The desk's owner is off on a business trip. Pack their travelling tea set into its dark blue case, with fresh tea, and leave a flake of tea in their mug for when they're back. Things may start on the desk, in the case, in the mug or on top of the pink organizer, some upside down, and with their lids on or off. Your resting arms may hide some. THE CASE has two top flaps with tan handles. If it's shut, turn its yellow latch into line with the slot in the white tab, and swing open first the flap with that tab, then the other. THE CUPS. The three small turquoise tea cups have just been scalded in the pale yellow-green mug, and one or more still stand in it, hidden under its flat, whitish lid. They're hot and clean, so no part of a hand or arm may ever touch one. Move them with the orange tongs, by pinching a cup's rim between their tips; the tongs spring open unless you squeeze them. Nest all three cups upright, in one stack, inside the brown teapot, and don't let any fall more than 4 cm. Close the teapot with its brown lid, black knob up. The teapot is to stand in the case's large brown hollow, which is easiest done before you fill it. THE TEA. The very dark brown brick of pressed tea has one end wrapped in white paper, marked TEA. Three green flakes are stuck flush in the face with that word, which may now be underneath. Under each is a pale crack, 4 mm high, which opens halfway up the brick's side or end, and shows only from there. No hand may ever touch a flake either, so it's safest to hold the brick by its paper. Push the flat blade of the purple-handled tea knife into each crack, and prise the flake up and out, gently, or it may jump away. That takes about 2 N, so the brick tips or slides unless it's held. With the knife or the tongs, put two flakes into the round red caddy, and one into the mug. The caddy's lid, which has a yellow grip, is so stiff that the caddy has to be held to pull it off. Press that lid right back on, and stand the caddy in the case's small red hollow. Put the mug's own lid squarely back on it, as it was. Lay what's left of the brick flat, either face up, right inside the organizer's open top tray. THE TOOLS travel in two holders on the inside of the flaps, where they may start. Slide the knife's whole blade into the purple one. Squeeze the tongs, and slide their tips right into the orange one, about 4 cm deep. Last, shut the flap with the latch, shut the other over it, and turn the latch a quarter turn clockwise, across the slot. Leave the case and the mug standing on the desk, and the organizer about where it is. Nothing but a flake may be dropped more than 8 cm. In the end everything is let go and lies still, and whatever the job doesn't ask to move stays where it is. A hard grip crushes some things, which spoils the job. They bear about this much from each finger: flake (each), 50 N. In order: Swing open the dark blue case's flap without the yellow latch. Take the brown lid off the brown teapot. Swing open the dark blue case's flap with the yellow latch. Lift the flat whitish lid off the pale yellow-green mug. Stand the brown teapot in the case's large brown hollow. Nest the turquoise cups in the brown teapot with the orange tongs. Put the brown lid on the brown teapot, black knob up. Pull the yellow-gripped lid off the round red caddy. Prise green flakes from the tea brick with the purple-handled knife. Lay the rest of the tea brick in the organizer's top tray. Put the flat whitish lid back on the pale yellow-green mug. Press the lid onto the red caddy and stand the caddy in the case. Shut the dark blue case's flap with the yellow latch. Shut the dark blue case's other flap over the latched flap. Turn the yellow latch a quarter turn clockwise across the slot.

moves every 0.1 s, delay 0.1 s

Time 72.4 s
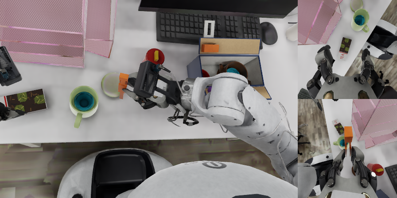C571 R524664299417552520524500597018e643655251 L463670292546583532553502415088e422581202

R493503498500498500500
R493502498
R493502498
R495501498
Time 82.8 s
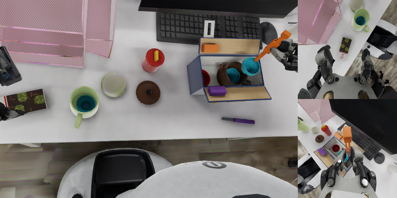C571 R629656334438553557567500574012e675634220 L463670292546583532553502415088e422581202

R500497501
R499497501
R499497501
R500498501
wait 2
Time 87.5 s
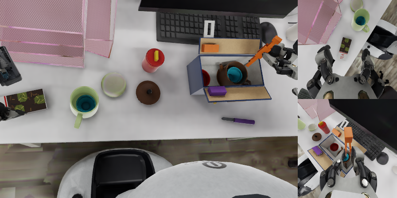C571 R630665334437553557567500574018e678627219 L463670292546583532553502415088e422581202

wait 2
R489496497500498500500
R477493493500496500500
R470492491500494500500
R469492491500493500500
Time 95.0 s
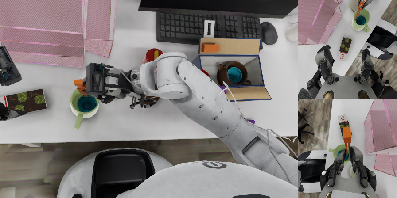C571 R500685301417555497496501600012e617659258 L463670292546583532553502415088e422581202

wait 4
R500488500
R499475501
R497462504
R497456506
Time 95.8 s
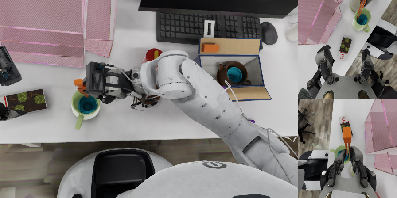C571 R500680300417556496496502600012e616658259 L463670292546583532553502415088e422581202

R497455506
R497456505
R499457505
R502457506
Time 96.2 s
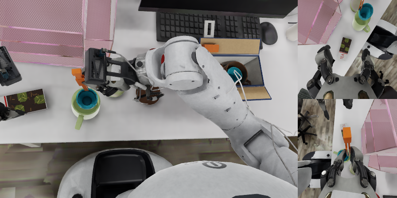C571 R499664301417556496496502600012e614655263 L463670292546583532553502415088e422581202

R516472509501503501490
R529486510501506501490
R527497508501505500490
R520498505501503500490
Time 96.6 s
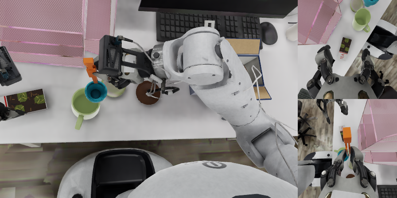C571 R506655305417555500501501600012e618654265 L463670292546583532553502415088e422581202

R519498504500503500490
R524498507500505500490e525497498
R528498507500505501490e529496497
R528499507501504500490
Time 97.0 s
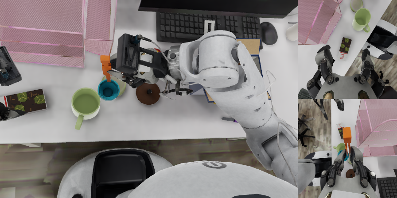C571 R515655306417555505506501600012e625654263 L463670292546583532553502415088e422581202

R526498507500505500490
R524498506500504501490
R523499506500504500490
R526499507500505500490
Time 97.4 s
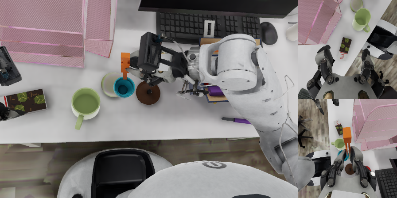C571 R526655309417555510512501599012e635653260 L463670292546583532553502415088e422581202

R529498507501505500490e526494491
R527498507501505500490e525493491
R524498507500504500490
R524498506500504501490
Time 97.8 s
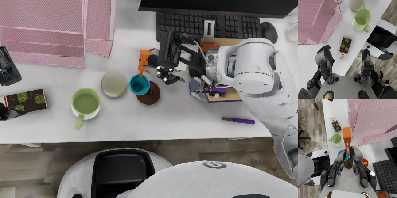C571 R536655312418556515519501598012e644652257 L463670292546583532553502415088e422581202

R525498507501505501490
R527499506500505500490
R528499506500505500490
R526498507501504500490
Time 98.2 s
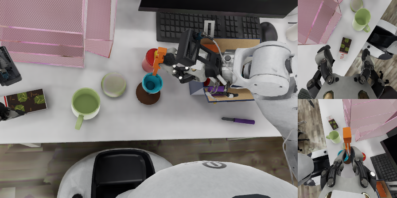C571 R547655314419555520525501597012e651650252 L463670292546583532553502415088e422581202

R523498506501503500490
R524498506500504501490
R527498506500505501490
R528499507500505500490
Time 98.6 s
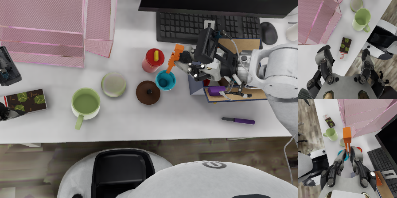C571 R557655317420555525531501595012e657647247 L463670292546583532553502415088e422581202

R527499507500505500490
R525499506501504500490
R523499505501504500490
R525499506500504500490e508496487
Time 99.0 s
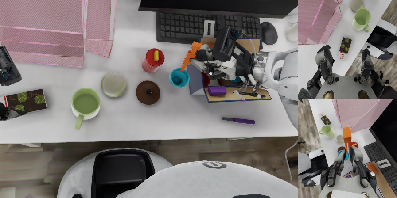C571 R567655319422555530537501593012e663644242 L463670292546583532553502415088e422581202

R528498507500505500490e509496486
R528499508500505500490
R526499506500504500490
R525499506500505500490
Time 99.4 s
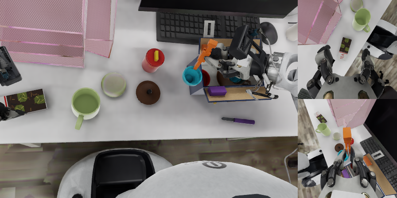C571 R578655322424555535542501591012e667642237 L463670292546583532553502415088e422581202

R524499506501505500490
R527500506500505500490
R530500507500505500490
R528499507500505500490
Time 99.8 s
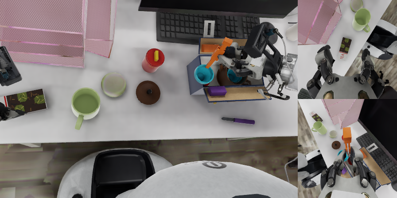C571 R588655324427555540548501588012e671638232 L463670292546583532553502415088e422581202

R524499506500504500490
R524499506501504500490
R526499507501505500490
R528500507500505500490
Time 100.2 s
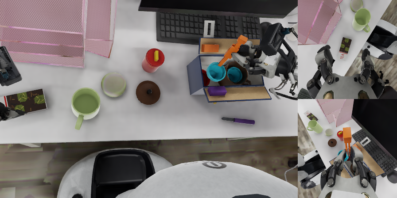C571 R598655327429555544553500585012e673636228 L463670292546583532553502415088e422581202

R529499507500505501490
R526499507500504501490e499502493
R523499506500504500490
R524499506500505500490
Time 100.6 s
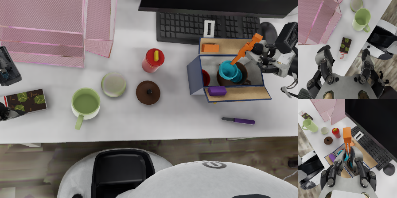C571 R609656329432555548558500581012e674635224 L463670292546583532553502415088e422581202

R528499506500505500490
R528499507500505500490
R525499506501504501490
R517499504501503501490
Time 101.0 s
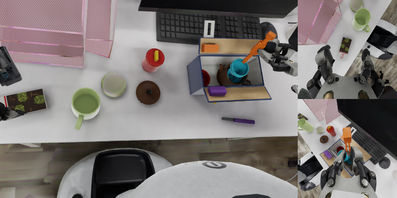C571 R620656332435555552563500577012e674635222 L463670292546583532553502415088e422581202

R513499504
R512498504500502500490
R512498504
R510498503501502500490
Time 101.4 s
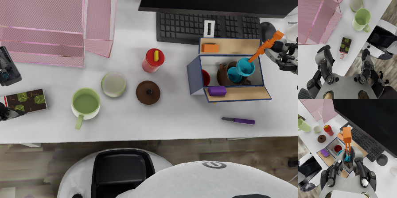C571 R625656333437555554566501576012e674634221 L463670292546583532553502415088e422581202

R508498502
R507498502500502500490
R507498503
R508498502
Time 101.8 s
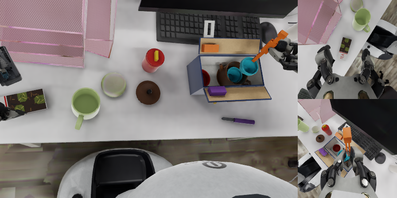C571 R628656334438555556567501574012e674634221 L463670292546583532553502415088e422581202

R506498502
R503497502
R500498501e503496498
R500497501e502496498
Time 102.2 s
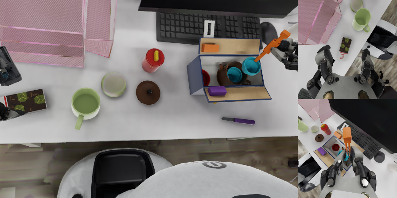C571 R630656334439556556568501574012e675634221 L463670292546583532553502415088e422581202

hold
hold
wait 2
R499510500
R498522500
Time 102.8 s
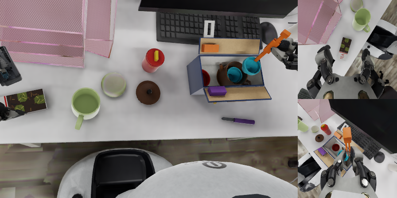C571 R630657334439555556568500574012e675633221 L463670292546583532553502415088e422581202

R498531499
R499530499
R499526499
R499515499e502498499
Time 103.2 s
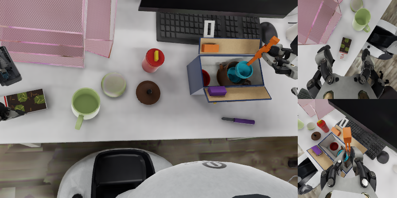C571 R630667334439555556568500574012e672638220 L463670292546583532553502415088e422581202

R499512500e504494500
R501515499
R500516498
R499509499
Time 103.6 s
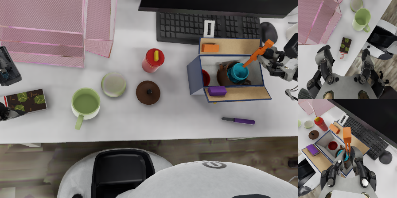C571 R630673334439555556568500574012e672637219 L463670292546583532553502415088e422581202

R499507499e504494501
R500507500e505492501
R501510498
R500510499
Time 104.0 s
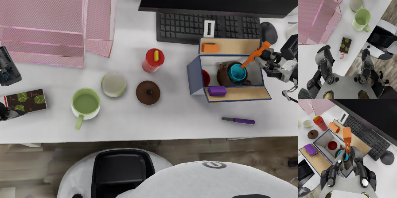C571 R629675334438555556568500574012e673637219 L463670292546583532553502415088e422581202

R500509499
R500506499e504494501
R500503500e505493502
R500503499
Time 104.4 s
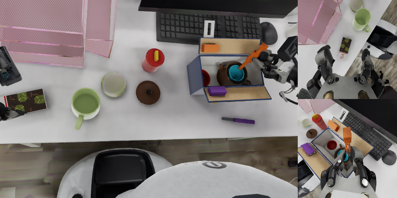C571 R629678334438555556568500574012e673636219 L463670292546583532553502415088e422581202

R500502499
hold
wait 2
R500500500500500500514
R500500500500500500505
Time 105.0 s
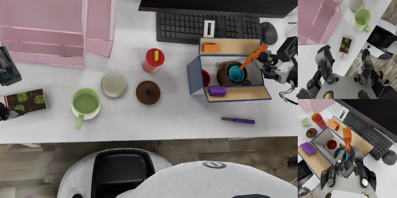C571 R629678334438555556568500574013e674635220 L463670292546583532553502415088e422581202

hold
hold
hold
hold
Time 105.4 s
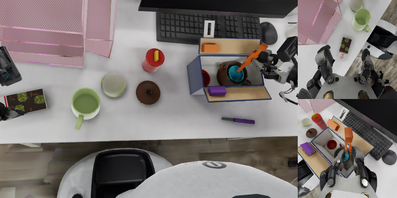C571 R629678334438555556568500574018e674635220 L463670292546583532553502415088e422581202

hold
R500494500
R500487500
R500480500
R500478500
R500476500e510482501
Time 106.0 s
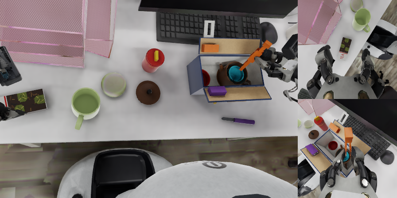C571 R629673334438555556568501574018e675633220 L463670292546583532553502415088e422581202

R500476500e510482502
R500486499
R500496499
hold
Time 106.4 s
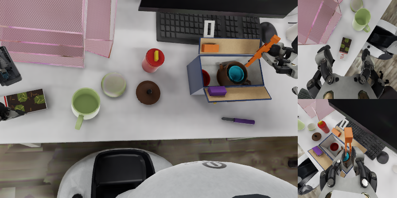C571 R629665334438555556568500574018e678628220 L463670292546583532553502415088e422581202

hold
hold
R500500502495505502494
R501500505491510505494
R500500506490511506491
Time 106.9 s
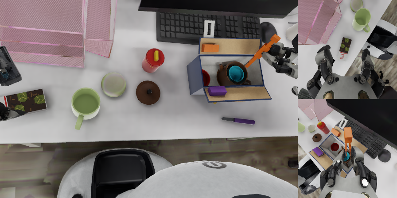C571 R630666335440557557572506569016e678627220 L463670292546583532553502415088e422581202

R500501506489512507492
R500501505491511506493
R499500504492509505494
R499501504491510505495
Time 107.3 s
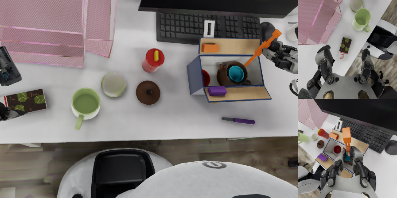C571 R630666337445560558581523554011e679626222 L463670292546583532553502415088e422581202

R500501506490511506495
R499502505491511506504
R500502505492510505500
R499502503492510505500
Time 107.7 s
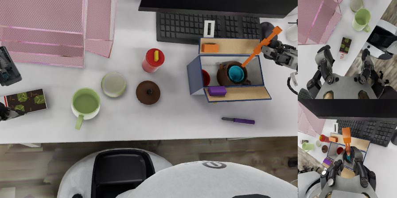C571 R631668338449564558586536536011e679626225 L463670292546583532553502415088e422581202

R500502504491511506500
R499503504491510506500
R499503504491511506500
R499503504492511506500
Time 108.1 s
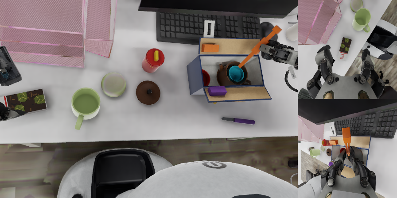C571 R631670339454568557587547516011e678628227 L463670292546583532553502415088e422581202

R499503504492509506500
R500504503491510506500
R500503504490512507500
R499503503491511506500
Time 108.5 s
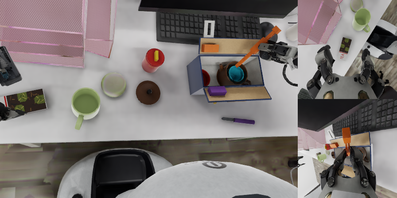C571 R631672340456572554584555494011e676630230 L463670292546583532553502415088e422581202

R499503503493510505500
R499503503492511506500
R499504503490512507500
R499504504491511506500
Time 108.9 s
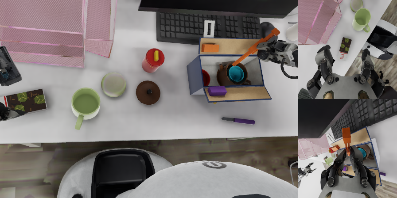C571 R631674341459576551576559473011e674633232 L463670292546583532553502415088e422581202

R499503504492510506500
R499503503491510506500
R499504503491511506500
R499504503491511506500
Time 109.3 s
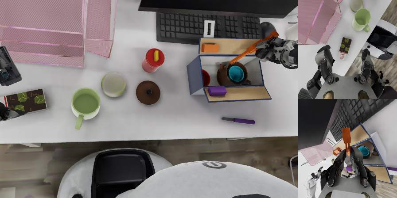C571 R631676341461579547565560453011e672636236 L463670292546583532553502415088e422581202

R499504503491511506500
R499503503492510506500
R499503503492510506500
R500504503491511506500
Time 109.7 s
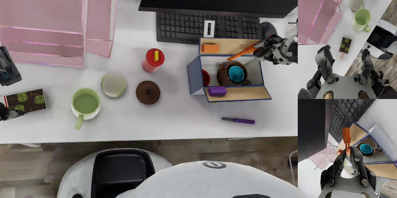C571 R630677342460581542551558436011e671636239 L463670292546583532553502415088e422581202

R507508501488513505500e525448511
R508508500488514504500e516458511
R508506501490513503500e509470510
R505505501490511504500
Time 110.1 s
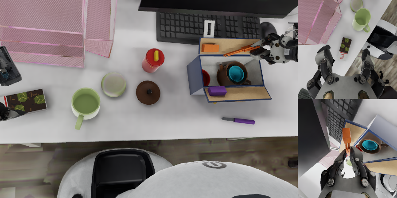C571 R629680342459584537533551421011e677621243 L463670292546583532553502415088e422581202

R503505503490512506500
R504505503490513505500
R504505503489513505500
R503502502494507503500
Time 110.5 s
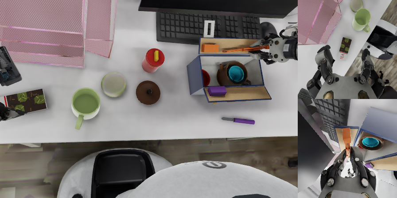C571 R629682342458585530514539409011e678615247 L463670292546583532553502415088e422581202

R503499503
R501498502
hold
hold
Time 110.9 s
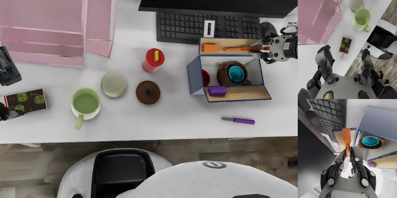C571 R630682342457586529510537407011e678613249 L463670292546583532553502415088e422581202

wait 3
R495505501500502502500
R490510502500504504500
R487509499499502503500
R487505497
R487502498
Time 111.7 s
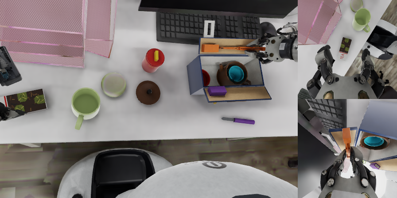C571 R627684343456584531505537407011e678614249 L463670292546583532553502415088e422581202

R487501498e500495504
R485500499e500494505
R481499498
R484500499
